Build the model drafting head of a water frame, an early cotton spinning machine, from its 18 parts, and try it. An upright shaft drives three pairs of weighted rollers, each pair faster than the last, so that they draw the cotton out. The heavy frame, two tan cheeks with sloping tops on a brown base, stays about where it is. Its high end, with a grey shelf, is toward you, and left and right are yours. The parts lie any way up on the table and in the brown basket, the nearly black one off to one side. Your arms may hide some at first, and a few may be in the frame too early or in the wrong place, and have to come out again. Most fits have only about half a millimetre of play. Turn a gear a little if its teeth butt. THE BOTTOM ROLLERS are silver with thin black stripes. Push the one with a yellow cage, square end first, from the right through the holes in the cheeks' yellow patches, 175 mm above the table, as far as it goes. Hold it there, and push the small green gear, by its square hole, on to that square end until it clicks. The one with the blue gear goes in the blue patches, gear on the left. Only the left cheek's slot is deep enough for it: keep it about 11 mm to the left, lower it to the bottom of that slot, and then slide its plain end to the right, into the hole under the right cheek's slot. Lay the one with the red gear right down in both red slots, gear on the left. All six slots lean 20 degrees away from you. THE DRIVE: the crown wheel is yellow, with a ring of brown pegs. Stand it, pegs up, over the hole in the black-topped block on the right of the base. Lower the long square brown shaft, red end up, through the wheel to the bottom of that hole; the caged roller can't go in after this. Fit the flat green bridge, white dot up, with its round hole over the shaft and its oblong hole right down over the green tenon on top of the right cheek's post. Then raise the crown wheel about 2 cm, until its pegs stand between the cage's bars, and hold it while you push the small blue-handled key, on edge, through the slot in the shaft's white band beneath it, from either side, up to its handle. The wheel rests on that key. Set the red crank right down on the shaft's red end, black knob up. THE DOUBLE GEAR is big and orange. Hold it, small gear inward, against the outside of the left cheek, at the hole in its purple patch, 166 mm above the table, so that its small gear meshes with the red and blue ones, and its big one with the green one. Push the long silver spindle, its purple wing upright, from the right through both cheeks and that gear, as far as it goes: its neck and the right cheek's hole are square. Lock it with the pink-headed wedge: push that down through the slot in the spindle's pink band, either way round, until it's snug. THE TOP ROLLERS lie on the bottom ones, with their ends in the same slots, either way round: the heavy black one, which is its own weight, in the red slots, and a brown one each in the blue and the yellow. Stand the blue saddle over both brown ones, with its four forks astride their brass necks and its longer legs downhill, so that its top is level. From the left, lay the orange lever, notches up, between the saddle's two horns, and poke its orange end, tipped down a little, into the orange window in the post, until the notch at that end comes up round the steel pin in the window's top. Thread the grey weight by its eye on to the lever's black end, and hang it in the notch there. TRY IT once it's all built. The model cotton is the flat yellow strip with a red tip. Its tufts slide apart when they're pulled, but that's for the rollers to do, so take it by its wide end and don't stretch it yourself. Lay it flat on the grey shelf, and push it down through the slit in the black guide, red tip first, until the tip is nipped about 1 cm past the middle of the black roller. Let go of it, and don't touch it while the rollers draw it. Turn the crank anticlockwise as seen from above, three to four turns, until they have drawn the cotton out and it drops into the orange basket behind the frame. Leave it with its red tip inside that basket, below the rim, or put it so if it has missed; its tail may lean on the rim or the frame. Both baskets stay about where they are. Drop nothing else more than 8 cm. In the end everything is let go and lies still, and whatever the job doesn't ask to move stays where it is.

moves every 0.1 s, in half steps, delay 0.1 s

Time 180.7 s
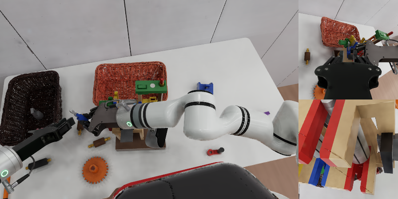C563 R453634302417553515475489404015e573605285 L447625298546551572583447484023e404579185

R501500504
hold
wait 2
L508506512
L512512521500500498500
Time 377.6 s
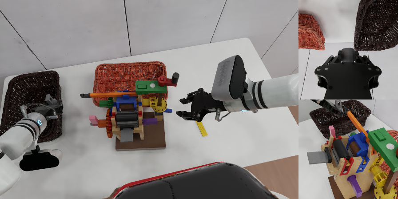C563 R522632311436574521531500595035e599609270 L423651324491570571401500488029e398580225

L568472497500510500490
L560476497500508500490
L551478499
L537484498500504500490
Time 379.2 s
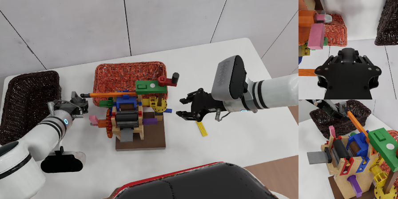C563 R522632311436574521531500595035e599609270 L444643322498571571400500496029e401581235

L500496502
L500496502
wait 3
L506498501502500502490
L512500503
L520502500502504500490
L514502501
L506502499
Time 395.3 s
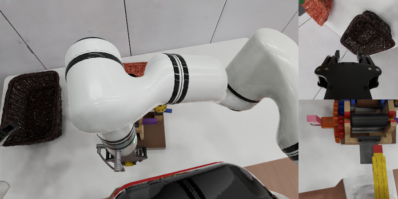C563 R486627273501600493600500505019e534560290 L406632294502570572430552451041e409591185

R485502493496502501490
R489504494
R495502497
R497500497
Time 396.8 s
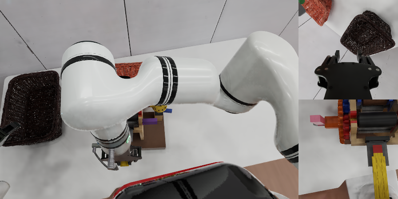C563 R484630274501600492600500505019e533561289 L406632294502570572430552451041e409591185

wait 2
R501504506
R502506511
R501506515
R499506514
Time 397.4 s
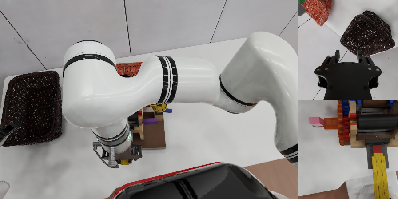C563 R484631275501600492600500505019e533561289 L406632294502570572430552451041e409591185

R499506516
R499506514
R500506516
R500506516
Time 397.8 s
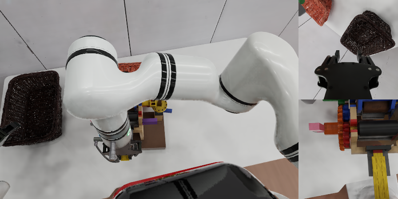C563 R484632278501600492600500505019e534562290 L406632294502570572430552451041e409591185

R500506518
R498506518
R499506516
R499506514
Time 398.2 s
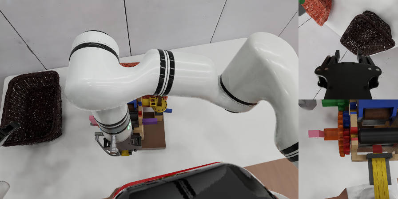C563 R484633281501600492600500505019e534562290 L406632295502570572430552451041e409591185

R501504513
R501504515
R500504516
R500506518
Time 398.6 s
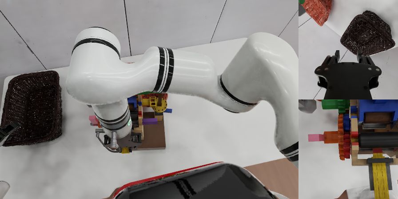C563 R484634283501600492600500506019e534562290 L406632295502570572430552451041e409591185

R500506518
R500506516
R500504510
R501502506
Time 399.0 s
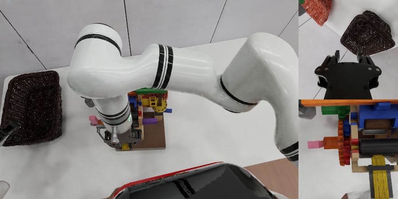C563 R484635285501600492600500505019e534562290 L406632294502570572430552451041e409591185

R501500504
R501500504
R501500504
R501500504
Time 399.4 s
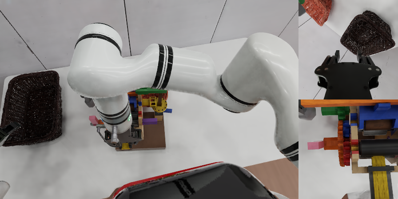C563 R484635285501600492600500505019e534562290 L406632295502570572430552451041e409591185

hold
hold
hold
hold
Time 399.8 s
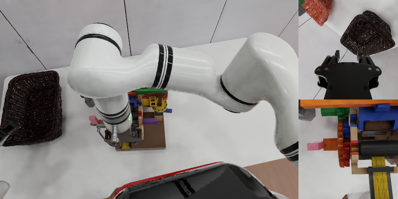C563 R484635286501600492600500505019e534562290 L406632295502570572430552451041e409591185

R500500502500500500514
R500500502500500500514
R500500500500500500512
R499500496
R499500496
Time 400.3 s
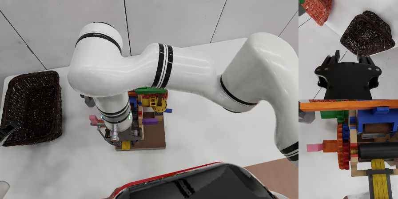C563 R484635286501600493600500505032e534562290 L406632295502570572430552451041e409591185

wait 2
R500480500
R500460502
R499448504
R499448504
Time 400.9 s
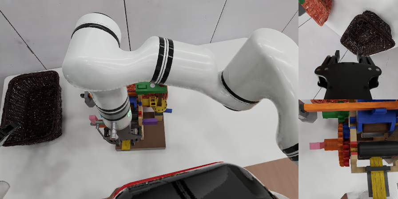C563 R484629286501600492600499505032e534559289 L406632295502570572430552451041e409591185

R499468504
R498488502
hold
hold
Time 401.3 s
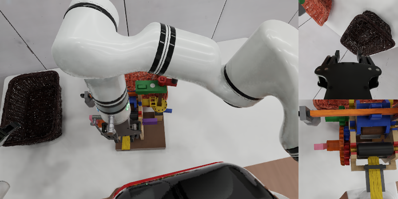C563 R484625287501600493600500505032e534556290 L406632295502570572430552451041e409591185

R530506494497486497500
R558514488495472495500
R553512493497480495500
R554512498499478496500
R562514495499470496500
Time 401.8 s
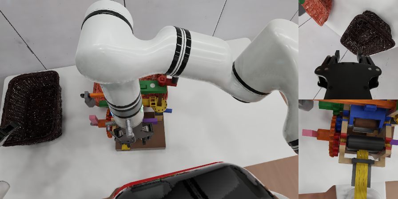C563 R493627285505599491597497523032e539559293 L406632295502570572430552451041e409591185

R550512497497480495500
R549512499497478497500e539498519
R564514498498468498500e550498523
R545508500498480500500
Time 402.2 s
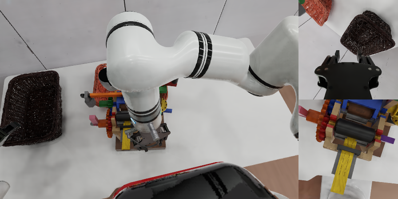C563 R505630283509599491590495543032e546561297 L406632295502570572430552451041e409591185

R542510503498480500500
R555514500498468502500
R569518501496464501500
R567518501495464503500e570502516
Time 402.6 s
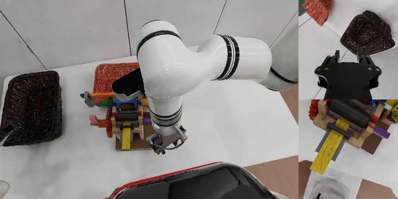C563 R513632283510599491581497558032e554562299 L406632295502570572430552451041e409591185

R563516502497466505500e575498514
R557514502496466509500
R553514503495468511500
R549512503497470514500
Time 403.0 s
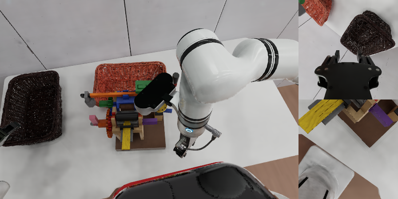C563 R527636283507599491559503580032e570565302 L406632295502570572430552451041e409591185

R539510507498470518500
R532508511497472522500
R520500519500478527500
R515496524504482529500
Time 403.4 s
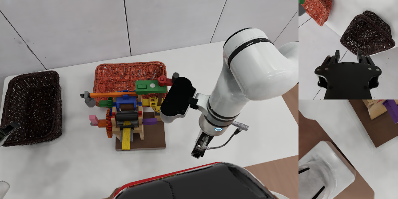C563 R532636285494599490538512592032e587569299 L406632295502570572430552451041e409591185

R503486533507486532500
R495478542507492532500
R484468554511496533500
R481462559513500534500
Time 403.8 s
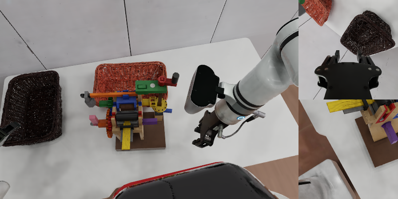C563 R530632293471596494525513596032e602572293 L406632295502570572430552451041e409591185

R478452571515504534500
R479446577517506534500
R480438584517508533500
R481436586518510531500
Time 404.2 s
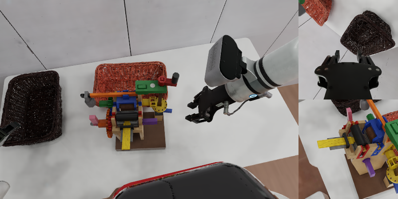C563 R525620308449585507524507597032e610574287 L406632295502570572430552451041e409591185

R482432590519512527500
R485432589519514525500
R490458553513508515500
R498488518503504505500
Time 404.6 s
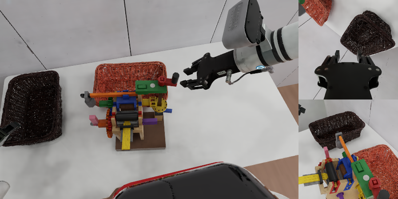C563 R522608324436574521530499595032e612576285 L406632295502570572430552451041e409591185

hold
hold
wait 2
R491514502
R483522504
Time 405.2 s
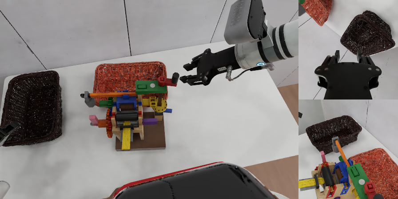C563 R521609324437574521531500595032e612576286 L406632295502570572430552451041e409591185

R478522505
R481516504
R485512503
R489510504
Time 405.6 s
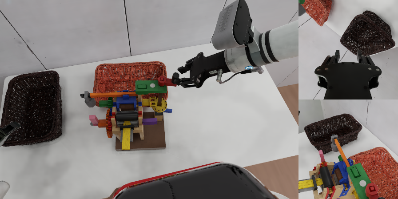C563 R518613325437575521531500595032e610579286 L406632295502570572430552451041e409591185

R489508504
R489510504
R489510504
R491508502
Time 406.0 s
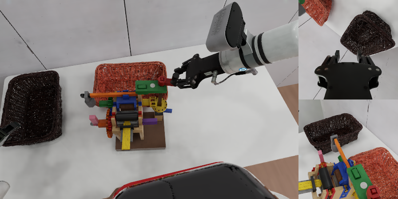C563 R516615326437575520531500595032e609580287 L406632295502570572430552451041e409591185

R494504501502500500494
R496500501502500500494
R498500500500500500487
R500500500500500500487
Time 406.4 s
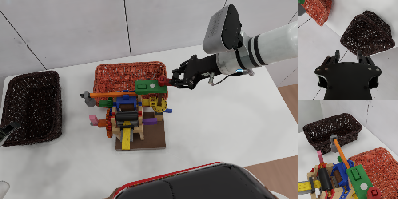C563 R515615326437574521531499595024e608580287 L406632295502570572430552451041e409591185

R500500500500500500487
R500500500500500500489
R500500500500500500494
R500500500500500500494
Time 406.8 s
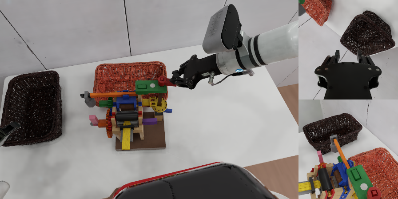C563 R515615326437574521531499595018e608580287 L406632295502570572430552451041e409591185

R500500500500500500494
R500500500500500500504
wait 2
R495500523
R490500547
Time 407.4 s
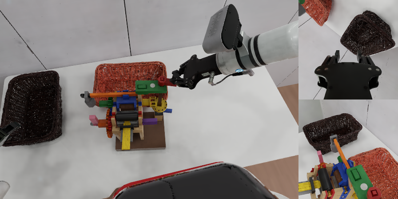C563 R515615327437574521531499595018e606580288 L406632295502570572430552451041e409591185

R471500547
R456500540
R445500519
R438500501
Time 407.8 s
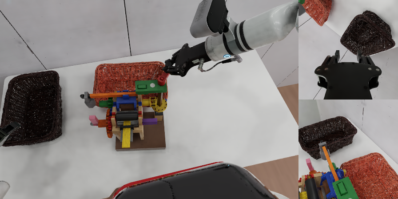C563 R510615335437574521532500595018e601579292 L406632295502570572430552451041e409591185

R444500477
R449500462
R467500446
R481500438
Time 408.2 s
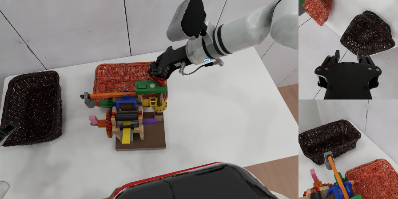C563 R499615330437574522532500595018e595579295 L406632295502570572430552451041e409591185

R507500440
R524500446
R543502462e536518475
R554502477e543520471
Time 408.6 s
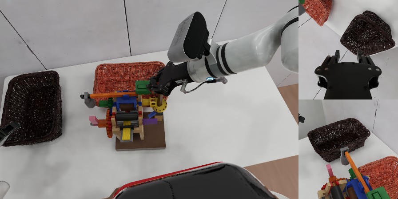C563 R502615319436574521530499595018e599580292 L406632295502570572430552451041e409591185

R560502499
R562502518
R551502538
R540502552
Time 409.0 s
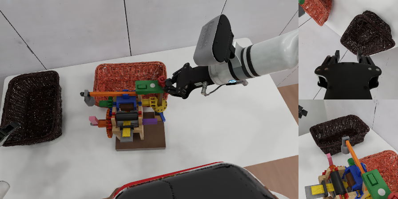C563 R513615321436574520529499596018e605582288 L406632295502570572430552451041e409591185

R516502559
R501502568
R473500556
R458500540
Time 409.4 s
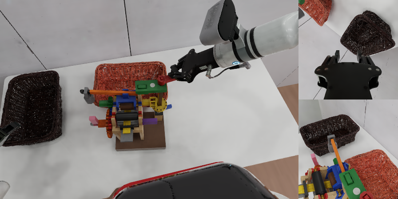C563 R513615333437574521531500595017e603581290 L406632295502570572430552451041e409591185

R445500519
R438500503
R441500479
R447500460
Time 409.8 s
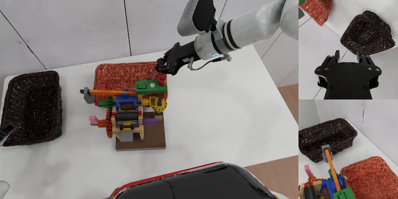C563 R503615335437574522532500595017e596580294 L406632295502570572430552451041e409591185

R467500446
R481500438
R507500440e511520488
R525502444e522522482
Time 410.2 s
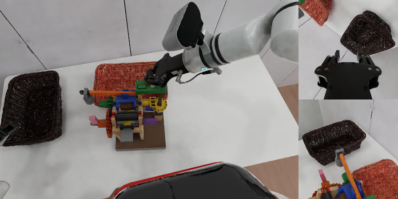C563 R499615324437574521531499595017e595581294 L406632295502570572430552451041e409591185

R543502462
R555502475
R560502499
R560502517
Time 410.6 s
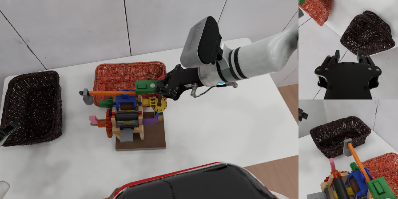C563 R508615318436574521530499596017e601584290 L406632295502570572430552451041e409591185

R549500537
R540500552
R516500559
R500500564
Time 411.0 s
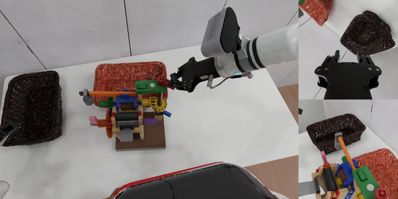C563 R515615327436574521530500595017e604583288 L406632295502570572430552451041e409591185

R474500552
R458500540
R445500519
R438500503
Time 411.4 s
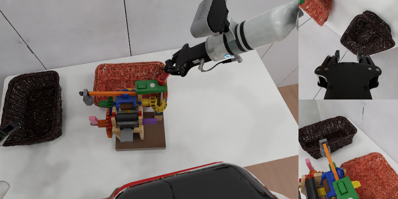C563 R508615336437574522532499595017e598581292 L406632295502570572430552451041e409591185

R441500479
R447500462
R465500445
R481500438
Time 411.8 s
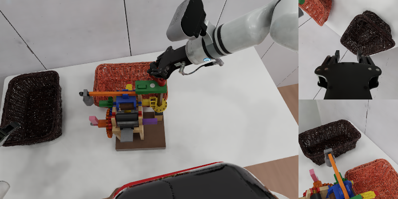C563 R499615330437574522532500595017e593582295 L406632295502570572430552451041e409591185

R507500440e509522488
R524500446e520522482
R543502462
R554502477
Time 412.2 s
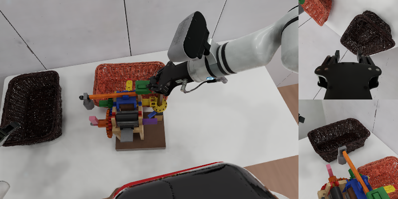C563 R502615319436574521531499595017e596585292 L406632295502570572430552451041e409591185

R560502499
R560502515
R549502537
R540502552
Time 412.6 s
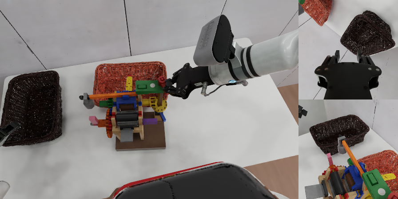C563 R513615321436574520529499596017e603585288 L406632295502570572430552451041e409591185

R518500559
R502500566
R492500535
R481500522
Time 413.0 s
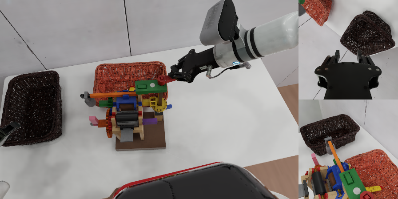C563 R514615331436574521531500595017e602584290 L406632295502570572430552451041e409591185

R472500523
R469500522
R479500510
R481500502
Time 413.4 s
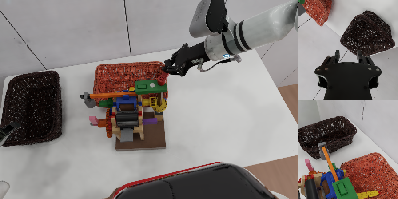C563 R510615335437574521531499595017e598583292 L406632295502570572430552451041e409591185

R480500498
R478500497
R480500496
R481500494
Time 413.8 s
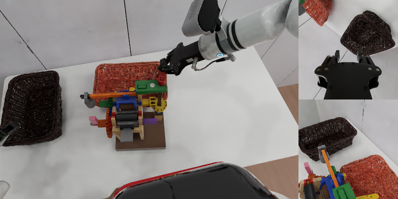C563 R507615336437574522531499595017e596582293 L406632295502570572430552451041e409591185

R481500494
R481500494
R487500495
R493500496
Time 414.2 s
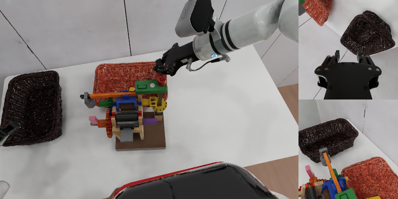C563 R504615335437574522531499595017e594582294 L406632295502570572430552451041e409591185

R497500497
R497500497
hold
hold
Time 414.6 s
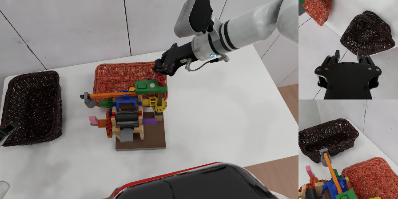C563 R504615335437574521531499595017e594582294 L406632295502570572430552451041e409591185

hold
hold
hold
hold
R500500498500498500514
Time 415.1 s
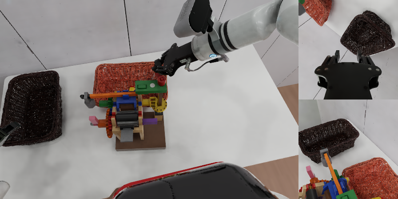C563 R504615335437574521531499595017e594582294 L406632295502570572430552451041e409591185

R500500500500498500514
R502500502500500500511
R503500505
R503500505
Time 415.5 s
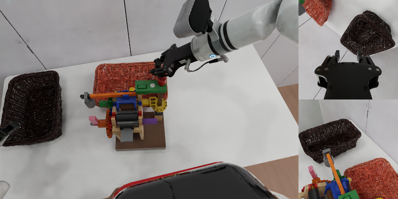C563 R503615334436574520530500595030e593582294 L406632295502570572430552451041e409591185

hold
hold
R519480496
R537460490
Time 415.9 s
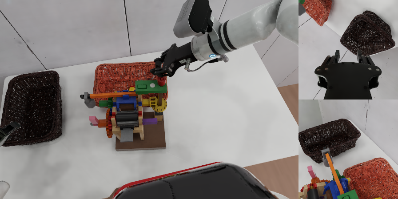C563 R504614334436574520530500595030e595581294 L406632295502570572430552451041e409591185

R545446490
R546448488
R528470494
R511492498
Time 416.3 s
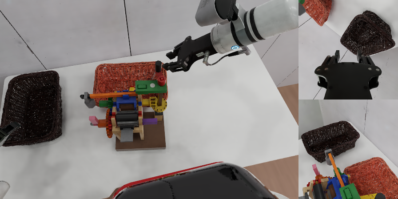C563 R512605332436574521530499595030e599577294 L406632295502570572430552451041e409591185

hold
hold
hold
hold
